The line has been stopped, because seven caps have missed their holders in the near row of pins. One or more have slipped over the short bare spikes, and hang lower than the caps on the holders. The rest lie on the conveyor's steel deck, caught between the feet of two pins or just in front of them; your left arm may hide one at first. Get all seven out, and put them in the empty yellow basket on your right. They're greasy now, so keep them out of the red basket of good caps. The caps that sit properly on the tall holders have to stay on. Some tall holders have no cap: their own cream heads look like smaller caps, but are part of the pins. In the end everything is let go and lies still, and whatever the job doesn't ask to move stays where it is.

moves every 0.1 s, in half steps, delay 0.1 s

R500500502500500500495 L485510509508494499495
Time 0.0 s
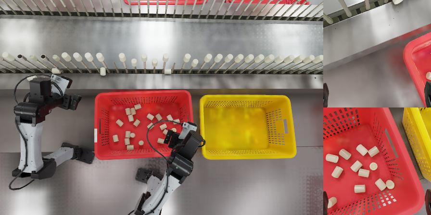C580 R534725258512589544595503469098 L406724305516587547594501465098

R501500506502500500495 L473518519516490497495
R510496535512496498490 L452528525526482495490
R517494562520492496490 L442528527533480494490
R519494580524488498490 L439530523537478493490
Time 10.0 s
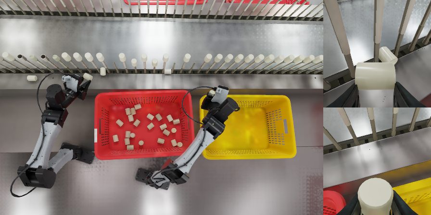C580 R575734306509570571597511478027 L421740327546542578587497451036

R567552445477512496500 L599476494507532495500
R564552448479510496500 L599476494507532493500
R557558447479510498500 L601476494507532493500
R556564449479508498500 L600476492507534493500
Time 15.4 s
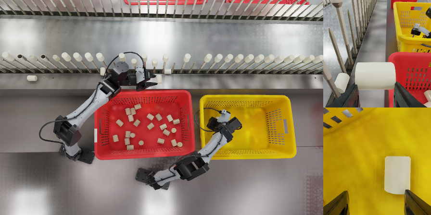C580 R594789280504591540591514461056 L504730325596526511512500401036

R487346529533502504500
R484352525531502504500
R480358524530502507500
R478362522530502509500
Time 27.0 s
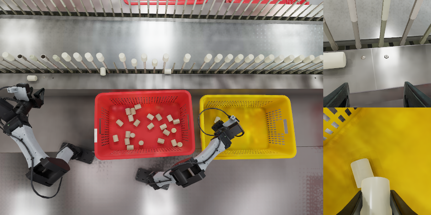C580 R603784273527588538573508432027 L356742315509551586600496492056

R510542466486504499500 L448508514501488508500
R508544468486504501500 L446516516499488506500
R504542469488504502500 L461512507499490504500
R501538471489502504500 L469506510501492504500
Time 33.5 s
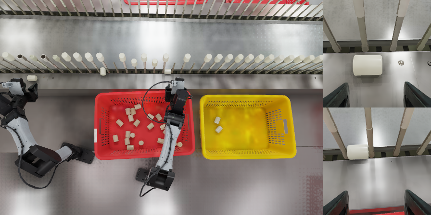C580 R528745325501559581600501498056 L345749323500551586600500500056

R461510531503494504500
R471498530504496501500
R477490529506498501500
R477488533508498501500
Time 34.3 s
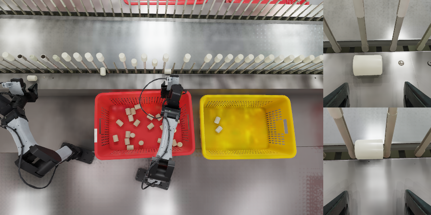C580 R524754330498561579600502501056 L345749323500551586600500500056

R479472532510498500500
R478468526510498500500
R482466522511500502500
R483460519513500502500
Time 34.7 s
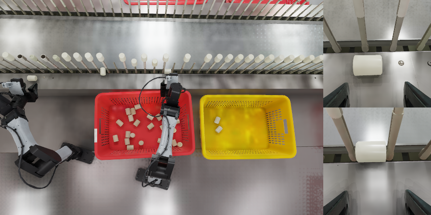C580 R523756332498562579600501502056 L345749323500551586600500500056

R483460519513500502500
R483464517511498502500
R482466515508498501500
R486470513508498501500
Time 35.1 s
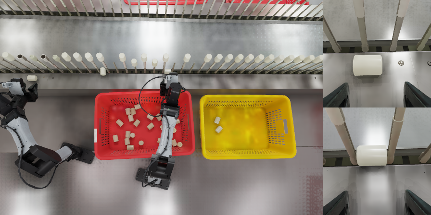C580 R522753333498560580600502502056 L345749323500551586600500500056

R491480508
R498490502
R500492502
R500494502
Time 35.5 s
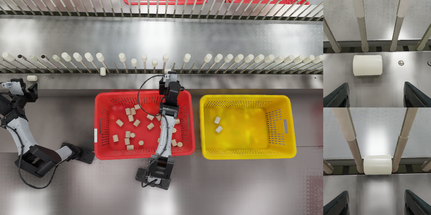C580 R521751335497558582600502502056 L345749323500551586600500500056

hold
hold
hold
R500510510 L494508511
R500518522 L489516520
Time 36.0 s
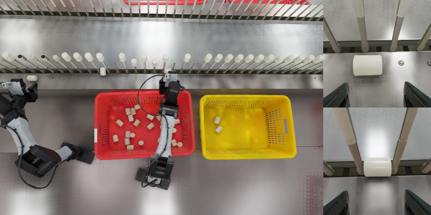C580 R521751335497557582600502502056 L345748323500550587600501500056

R499526531 L489524526
R499532529 L493538528495498495500
R500528524 L497542527493498495500
R501516516 L499536518493498495500
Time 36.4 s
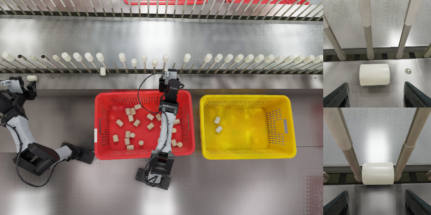C580 R521755339497558582600502503056 L343749327498548588600503500056

R502510514 L501536514493500493500
R501510514 L499534516493500495500
R501514516 L499536518495500495500
R501518516 L501534518495500495500
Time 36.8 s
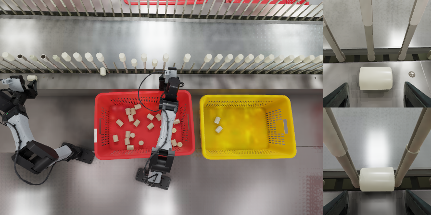C580 R522755342497557582600502503056 L342751329498548588600502501056

R501520516 L501534518493500495500
R500514512 L502536514493500495500
R499510506 L502532512493500495500
R499506504 L501526508493500497500
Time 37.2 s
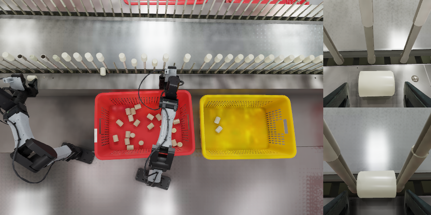C580 R522757343497558582600502503056 L342752330498548588600502501056

R501506504 L503526506493502495500
R501506504 L503526506493502495500
R500508502 L503526506493502495500
R500506502 L505524503495502497500
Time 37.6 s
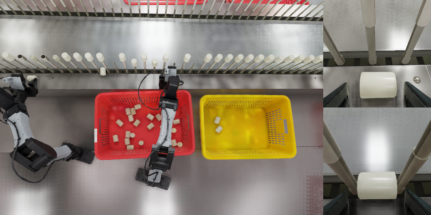C580 R522757344497557582600502502056 L342753331498549587600501501056

R500504500 L504514501
L502508500
L502508500
L502506500
L502506500
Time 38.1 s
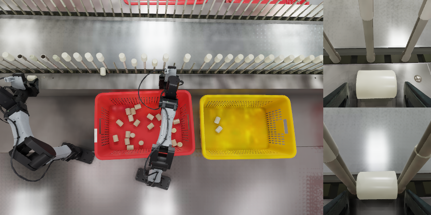C580 R522758344497558582600502502056 L342754331499550587600500501056

L500504498
L500504498
L500504498
L500504498
L500504498
L500504498
L500504498
L502504498
L502504498
R500500500500500500495 L500504498500500498495
R500500500500500500495 L500500500500500500495
R500500500500500500490 L500500500500500500490
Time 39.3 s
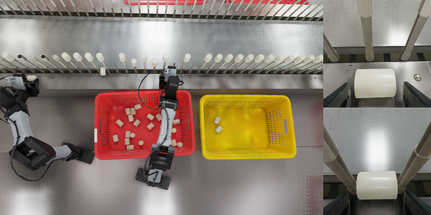C580 R522758344497558582600502502052 L342755331499550586600500500051

R500500500500500500490 L500498500500500500490
R500500500500500500490 L500498500500500500490
R500500500500500500490 L500498500500500500490
R500500500500500500490 L500498500500500500490
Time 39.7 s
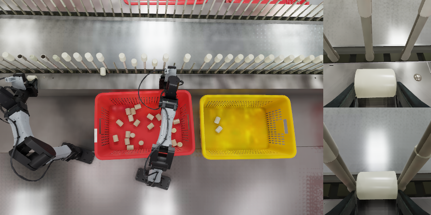C580 R522758344497558582600502502037 L342755331499550586600500500037

R500500500500500500490 L500498500500500500490
R500500500500500500490 L500498500500500500495
R500500500500500500495 L500498500500500500495
R500494498500500500495 L499490496500500500495
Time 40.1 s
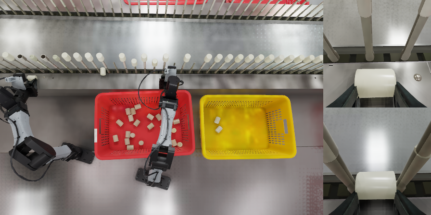C580 R522758344497558582600502502036 L342755331499550586600500500036

R501488494500500500495 L501482492500500500505
R500470480500500500505 L501456486
R502452465 L507432481
R505432446 L526416485507506503500
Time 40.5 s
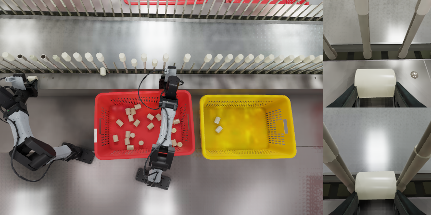C580 R522757343497558582600502502036 L344754329502555584600497500036

R508414430 L541402491513512506500
R528416430504502499500 L564412496515518505500
R545424433502502502500 L583428499515524503500
R574448446498506502500 L596444503514526501500
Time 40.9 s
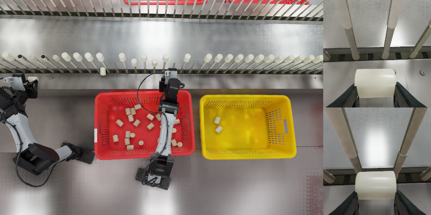C580 R523746335498558581600502501036 L351746328506552585600498494036

R586462460498506500500 L597458499512526500500
R589456474502504500500 L601470494510526498500
R586452480504502499500 L600478492507526495500
R586466480502502500500 L600480492505526495500
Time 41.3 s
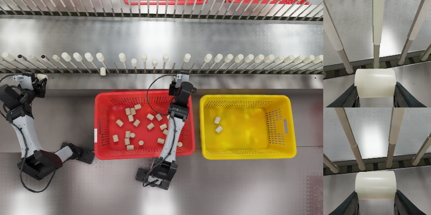C580 R538741330503560580600504494036 L366742329518549586598499480036

R587484478498502500500 L600480492505524493500
R586494472494504501500 L600482490505524493500
R586492470496504501500 L597484488505522493500
R583488467498504500500 L596482489505522493500
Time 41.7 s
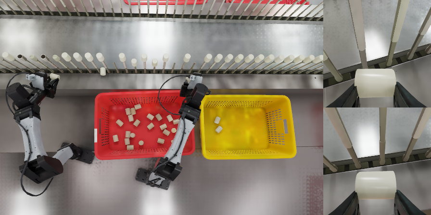C580 R552740326506562578599505488036 L381741328531547583594498466036

R583488463498502500500 L596480491507522493500
R582494457496502501500 L592478491507522493500
R579496455496502499500 L592480490505522493500
R576498450494502499500 L592480490505522493500
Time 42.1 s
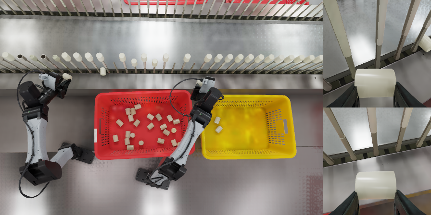C580 R566739320509565576598506483036 L397739328543545578588497453036

R574498448494502499500 L592480490505520493500
R573498444496504499500 L590482490505520493500
R571500442496504499500 L588482490505518493500
R569504441496504501500 L586484491503518493500
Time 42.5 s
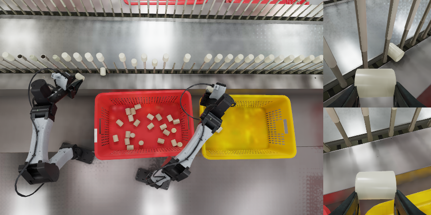C580 R577740311513568572597506477036 L412737328555541573580497441036

R571504440496502501500 L584488491501518494500
R569508441494502501500 L582490495501518494500
R569512441494502501500 L583490499501518496500
R565520442492502499500 L584486501501518496500
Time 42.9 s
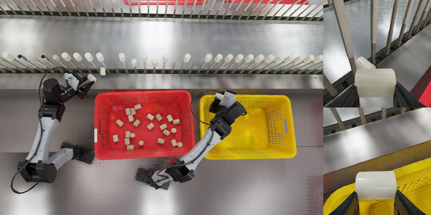C580 R589741302516571569596506472036 L427737326565539565572496430036

R563528442492502501500 L584478503505518495500
R559538447490502502500 L584468505507516493500
R558546449488502502500 L586464505507518493500
R550556452488502502500 L586466505507518493500
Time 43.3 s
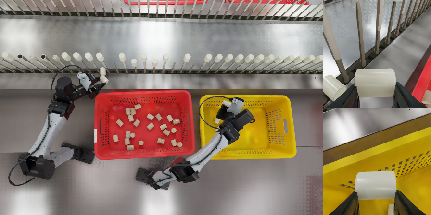C580 R599748294517575564594506467037 L442737325574538556562495422036

R548562453488502502500 L587466507507518495500
R543570456486502502500 L588468504507518495500
R539584456482502503500 L588468504507518493500
R533596459481504506500 L588468504507518493500
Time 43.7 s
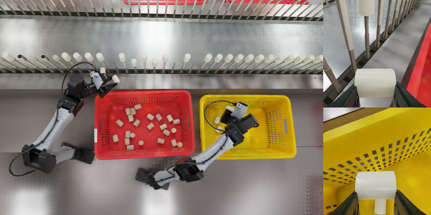C580 R606756289518578559593505465036 L456736325581535547551496414036

R529604460479504508500 L588468502505520493500
R527608459479504508500 L590466502505520493500
R529610456479504508500 L591466500507522493500
R526608453479504508500 L593466497506524491500
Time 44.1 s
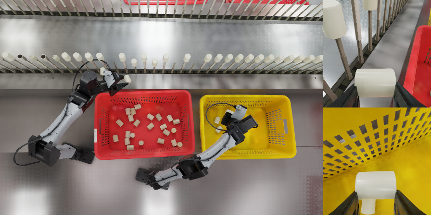C580 R610770286518584552593504462037 L470735326586534538541497409036

R524608453479504508500 L593466495506524491500
R520596456481504508500 L593468495504524491500
R517584460483502507500 L594466493507526493500
R510558466487502506500 L564470494505518493500
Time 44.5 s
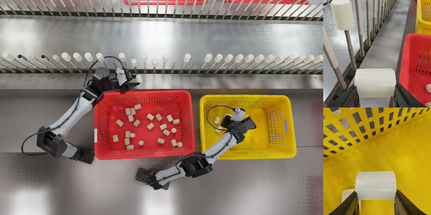C580 R613782283516588544591503460037 L485733326591531528530497405036

R507544470491500504500 L557474492505516493500
R508530474494500503500 L556474494505516495500
R508530474494500503500 L560474493505518495500
R506530475495500505500 L543480492503514495500
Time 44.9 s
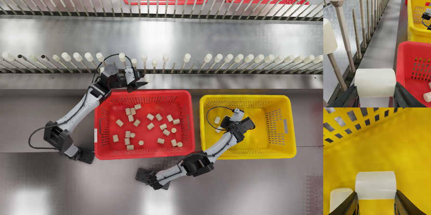C580 R614786281516589542591503459037 L494732326593529521522498403036

R504528477495500505500 L535482492503512495500
R502522479 L533480494503510495500
R504518479 L535480494504510497500
R504516479 L533482492504510497500
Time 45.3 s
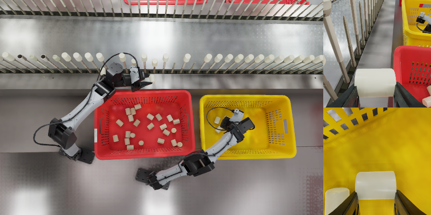C580 R614788281516590541591503459037 L499732326594528517518498402036

R504516479 L529482493504510497500
R504518479 L525482493503510495500
R504518479 L526484495503508495500
R501516482 L527484493504508497500
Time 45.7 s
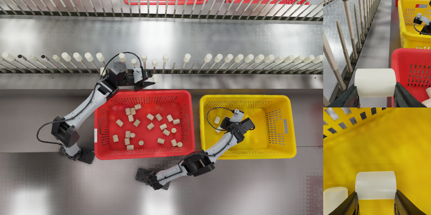C580 R615788280516590541591503459037 L502732326595528514515499401036

R496514491 L521484494504508497500
R493512495 L515482493504506497500
R494508499 L509484494
R494504501 L509486494
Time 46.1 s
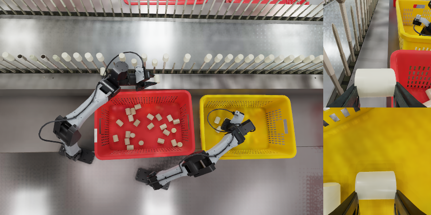C580 R615789278515590540591503459037 L503731326595528513514499401036

R496502501 L509486496
L509486496
L507488495
L505494495
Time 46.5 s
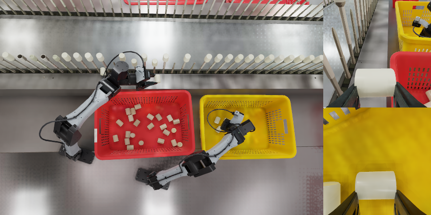C580 R615790278515590540591503459037 L504730326596527512513500401036

hold
hold
hold
hold
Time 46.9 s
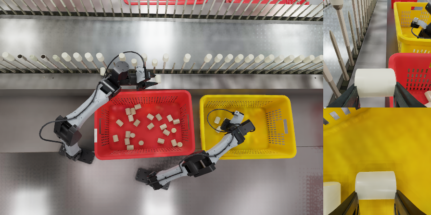C580 R615790278515590540591503459037 L504729325596527512512500401036

R498500500500500500521
R498500500500500500521
R500500500500500500512
R500496502
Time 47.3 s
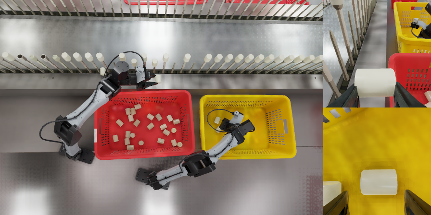C580 R615790278514591540591504459057 L504730325596527512512500401036

R502496502
R502496502
R502496502
R502496502
R502496502
R502496502
R502496502
R502496502
R502496502
R502496502
R502496502
R496488503
R493480505504500501500
R481454509513500506500
R472426513520498511500
R463402519526498511500
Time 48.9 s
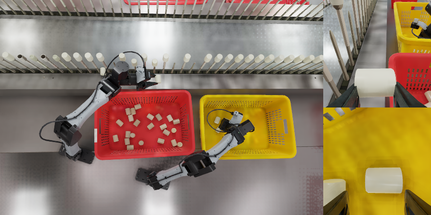C580 R611791278508591541591510460057 L504730325596527512512500401036

R468374524532500508500
R470352526536500506500
R470346524538500505500
R467352522538500505500
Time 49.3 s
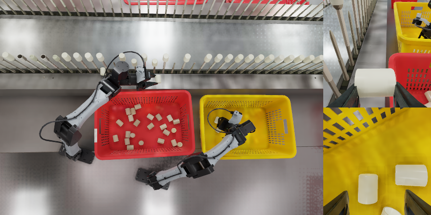C580 R605779281499586552590523463057 L504730325596527512512500401036

R465360519536502508500
R460364517534502510500
R458366518535500512500
R453368519533500514500
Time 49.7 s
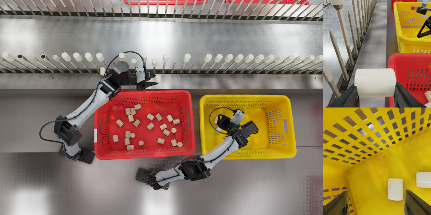C580 R600767284493579561588534466057 L504730325596527512512500401036

R447370520533500516500
R437376522532500519500
R429380525531498523500
R419390525527498526500
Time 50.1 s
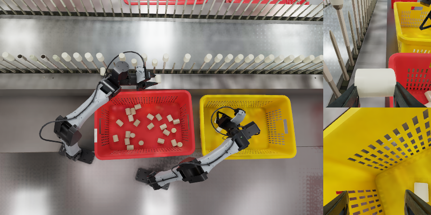C580 R592753287484568571582550471057 L504730325596527512512500401036

R410400531525496528500
R399410535522494533500
R392426530519492537500
R391444528516492542500
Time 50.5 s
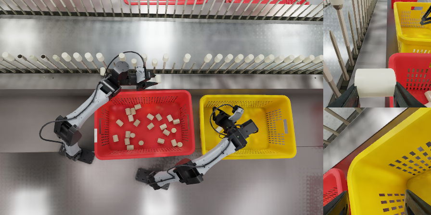C580 R583744291475559577575562477057 L504730325596527512512500401036

R393454526512492543500
R393456526512492543500
R393454526512492543500
R391452524512492543500
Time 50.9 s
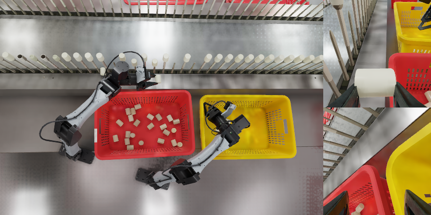C580 R567740297459547579559579484057 L504730325596527512512500401036

R390452522510492545500
R389454518507492548500
R389456516505492548500
R389458514503492550500
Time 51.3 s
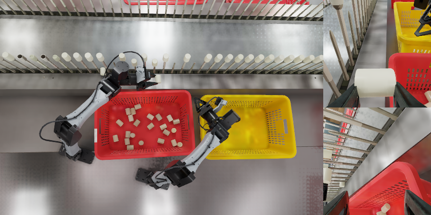C580 R553737303449533579545589491057 L504730325596527512512500401036

R388460512501490553500
R388462510498490555500
R390468508494490558500
R390474508488490559500
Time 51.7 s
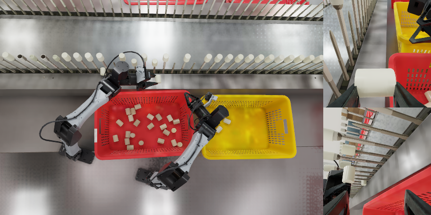C580 R539732309441516579530595504057 L504730325596527512512500401036

R392478509482490560500
R399486516477492555500
R406490521476494549500
R418490531480500536500
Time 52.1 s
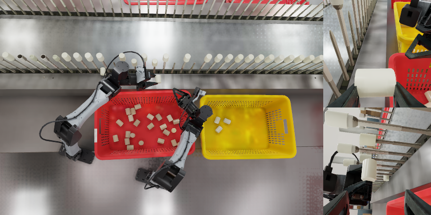C580 R525729313433503574512599506057 L504730325596527512512500401036

R431496537483504528500
R455504533487508519500
R470508534490508512500
R478514535492510510500
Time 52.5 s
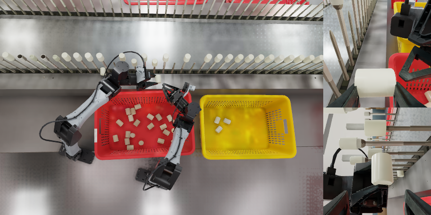C580 R512727318431500572500600500057 L504730325596527512512500401036

R478508535495508505500
R483498530498508502500
R486488525502508500500
R490486524504508499500
